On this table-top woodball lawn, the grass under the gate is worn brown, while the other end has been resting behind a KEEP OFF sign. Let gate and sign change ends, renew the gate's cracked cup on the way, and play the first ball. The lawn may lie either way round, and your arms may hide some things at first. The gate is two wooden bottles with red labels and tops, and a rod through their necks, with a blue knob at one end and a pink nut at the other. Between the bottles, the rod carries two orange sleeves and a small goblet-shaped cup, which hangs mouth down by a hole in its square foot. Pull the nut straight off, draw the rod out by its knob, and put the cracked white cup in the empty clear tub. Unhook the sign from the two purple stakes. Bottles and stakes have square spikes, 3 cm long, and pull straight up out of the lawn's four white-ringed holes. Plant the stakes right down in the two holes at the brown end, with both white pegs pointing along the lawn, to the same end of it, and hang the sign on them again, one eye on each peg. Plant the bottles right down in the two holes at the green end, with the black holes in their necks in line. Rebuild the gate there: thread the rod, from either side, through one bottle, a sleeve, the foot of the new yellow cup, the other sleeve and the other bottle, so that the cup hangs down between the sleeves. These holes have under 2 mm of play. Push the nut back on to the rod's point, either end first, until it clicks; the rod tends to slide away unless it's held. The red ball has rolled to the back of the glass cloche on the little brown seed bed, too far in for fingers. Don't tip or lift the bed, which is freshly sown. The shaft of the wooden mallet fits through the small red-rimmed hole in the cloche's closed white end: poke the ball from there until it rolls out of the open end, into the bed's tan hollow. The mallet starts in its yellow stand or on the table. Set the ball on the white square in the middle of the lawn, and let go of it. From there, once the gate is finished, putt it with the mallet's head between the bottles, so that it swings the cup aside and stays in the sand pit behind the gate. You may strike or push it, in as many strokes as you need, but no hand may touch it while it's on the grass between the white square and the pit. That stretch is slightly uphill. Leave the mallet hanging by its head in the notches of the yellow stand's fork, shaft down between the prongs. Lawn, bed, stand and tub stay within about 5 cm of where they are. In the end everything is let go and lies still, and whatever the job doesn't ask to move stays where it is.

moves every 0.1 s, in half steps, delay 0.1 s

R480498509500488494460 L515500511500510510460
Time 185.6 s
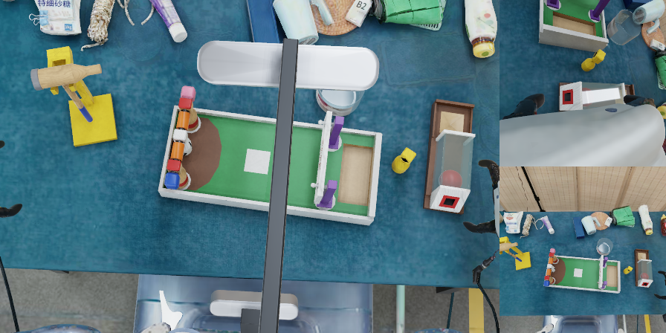C574 R606776311454577544519459589102e624702235 L399762316544573552482450585101e386695240

R461496520499474486460 L529498525501522518460
R436492533501458478460 L548498540501534528471
R424492538501450472477 L554498545502542534491
R418492538501446470489 L565498551502546536500
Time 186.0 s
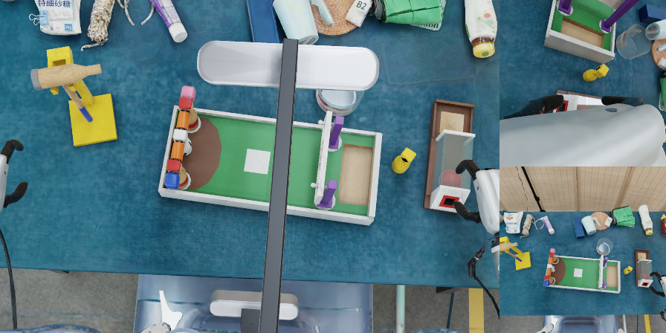C574 R597775315454582535495459591043e624700241 L405762321541579546504448586053e386694245

R422492536501446470500 L565500553504544538500
R421494532503446470500 L569502555506544538500
R421494530502446468500 L569502555506544538500
R419494528502446468500 L571504555506544538500
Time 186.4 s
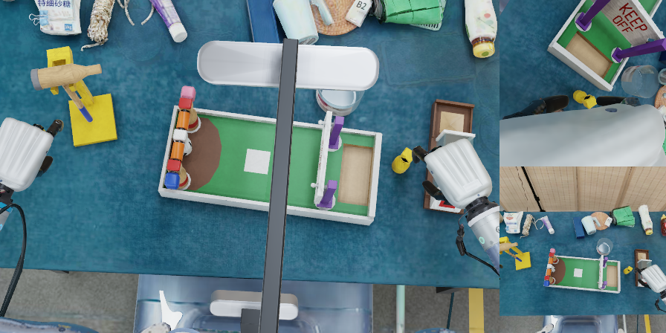C574 R580774322462590519454463581036e621693253 L418762332532587537543452577050e388690256

R419492526505446470500 L573504555506544538500
R415494522505446470500 L577506554506544540500
R415494522504448468500 L579506554508544540500
R409492520504448468500 L583508552510542540500
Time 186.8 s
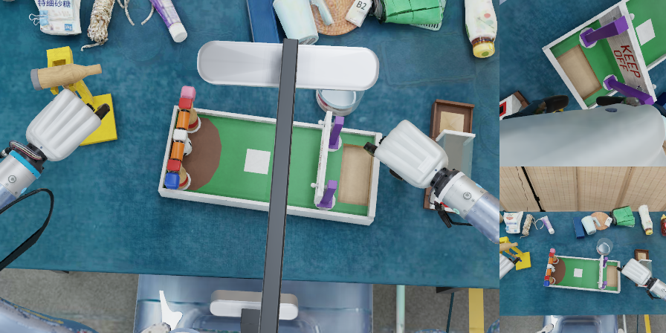C574 R563773327476597509421475556036e614686265 L433763343518592534575465556050e394686269

R407492519506448466500 L585510552510542540500
R413492514507454470500 L590510548508542540500
R421490514505460474500 L592510546510540542500
R444494511503472482500 L598510543510540542500
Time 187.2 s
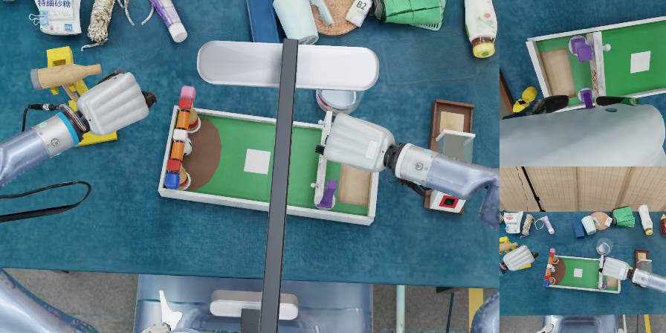C574 R544771330494600507404493526036e604678276 L450765354502593537594486530050e403683281

R460496508503480488500 L600512541510540542500
R484502503502490492500 L604510537512540541500
R494500502 L606510531512538541500
L593510524510532536500
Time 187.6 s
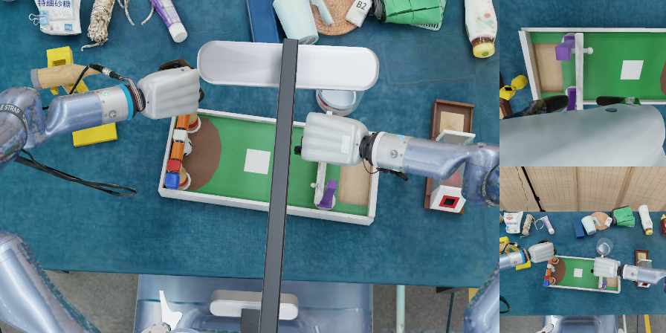C574 R538770331501600509401500514036e597675281 L471767362487588545599514503050e418679292

L579508518509526530500
L553506513507518522500
L539504510505512516500
L516504505502506510500
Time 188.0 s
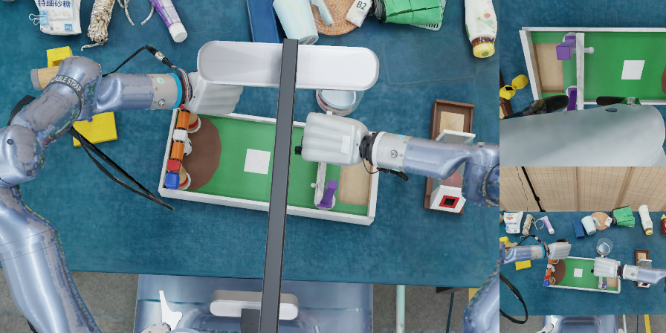C574 R538770331501600509401500514036e597675281 L485768365479582553594531488050e432676298

L506502502
hold
hold
hold
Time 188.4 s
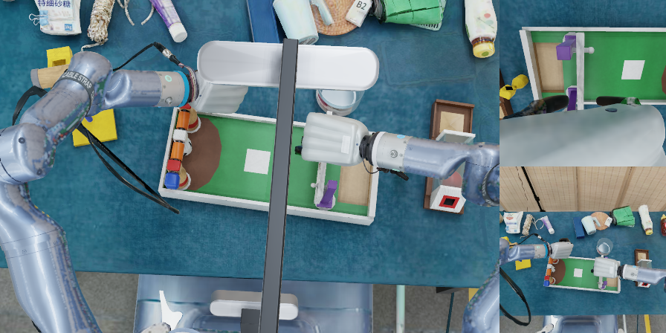C574 R538770331501600509401500514036e597676281 L486768366477581554593534487050e434676298

hold
R502524500 L479514489
R504548502 L459528480
R504550500 L445536475
R500536500 L445536477
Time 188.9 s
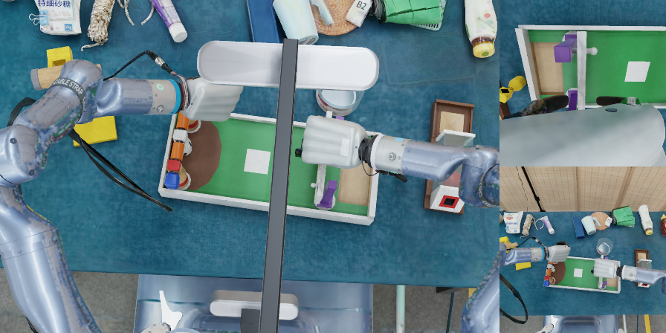C574 R538776331502600509401501514036e597679282 L481772363477581554593535486050e431678298

R500518500500502502467 L459536490
R500506500500502502467 L472534505
R500500502500502502493 L487528511
L490524510
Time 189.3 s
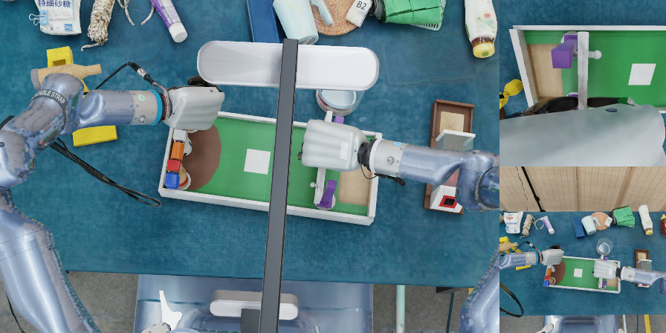C574 R539780331501600509401500514010e598683283 L474779362477581554593534487050e426683298

L496512506500500502460
L498504500500500502460
L500500500500500500478
L498500500500500500478
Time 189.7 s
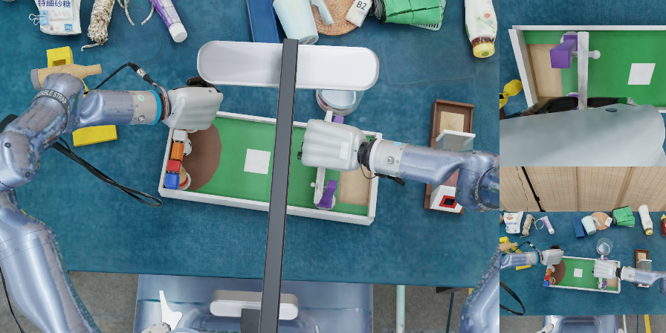C574 R539780331501600509401500514010e598683283 L473781363477581554593535487028e427685299

L498500500500500500478
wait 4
R500492500 L500500508
R500486500 L501500518
R484488501 L503500522
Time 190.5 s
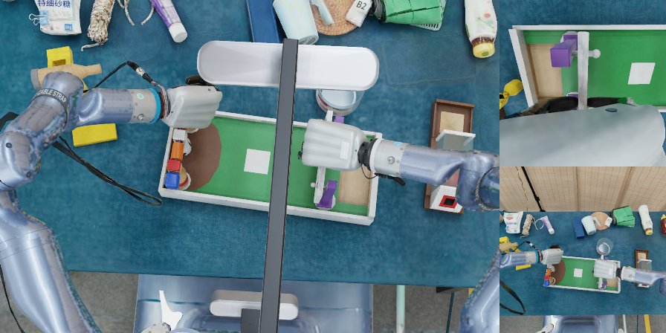C574 R539779331501600509401500515010e598683283 L473781364477581553593535487028e427686299

R472494501 L505500518
R468498502 L505500516
R480500501 L502500508
R484498499 L502500510
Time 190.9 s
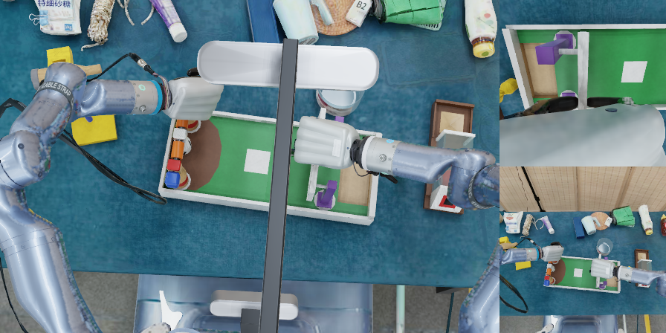C574 R535778332501600509401500515010e597682284 L474781368477581554593535487028e429688300

R484498501 L503500512
R480498501 L505500514
R480500501 L505500514
R480498499 L505500514
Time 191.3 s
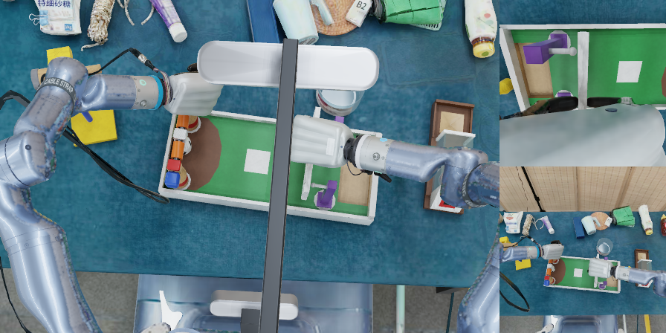C574 R532778333501600509401500515010e596682284 L474781370477581553593535487028e431690301

R482498499 L505500512
R488498499 L502500506
R494500498
R496500498
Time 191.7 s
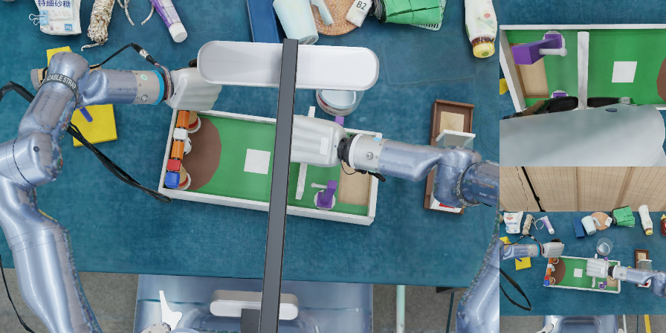C574 R530778333501600509401500515010e595682285 L474781372477581554593535487028e432692301

R496498498
hold
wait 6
R500472494 L532500494500500496490
R499444488500502502497 L564500491500500494490
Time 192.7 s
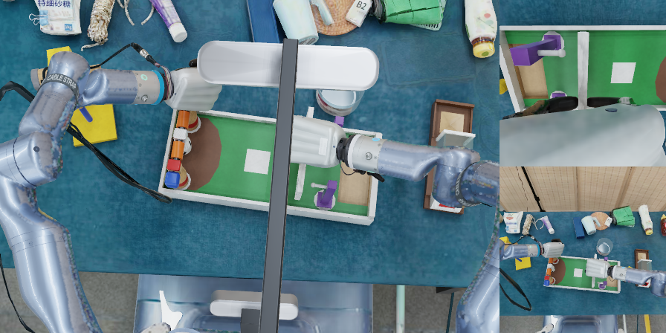C574 R530777332501600509401500515010e595681284 L475781372477581554593535487028e433692301

R507420480502506504497 L601504479501500488490
R515416473502508504497 L615508470501500484490
R538430464502512502497 L596524449497500482490
R560446457502514502497 L571534442497498484490
